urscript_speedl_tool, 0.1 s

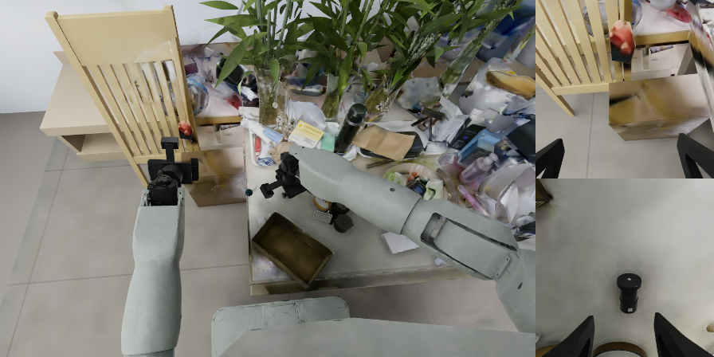R 81 848 376, 0 100 0, -45 0 89, 46. L -276 713 409, -15 62 77, 99 14 8, 89. Base. Head -6 63. Camera 1324, 0 90 45, 100 -1 0

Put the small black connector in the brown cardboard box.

speedl(in_tool([0.016, 0.000, 0.004, -0.01, 0.02, -0.01]), a=5) # right
rq_move(126) # right
speedl(in_tool([0.000, 0.000, 0.000, 0.00, 0.00, 0.00]), a=5) # left
rq_move(2) # left
set_base([0.000, 0.000, 0.00])
set_head([0.00, 0.00])
